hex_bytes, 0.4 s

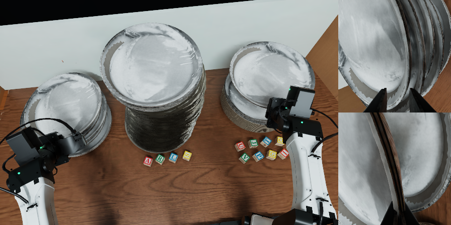R 354 678 369, 11 74 66, -12 67 -73, 4. L -384 677 249, -16 75 64, 29 66 -70, 22. Camera 912, -2 89 46, 100 2 0

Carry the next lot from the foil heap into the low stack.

8108E79388038107F8FFF8018098057FB800805C3F
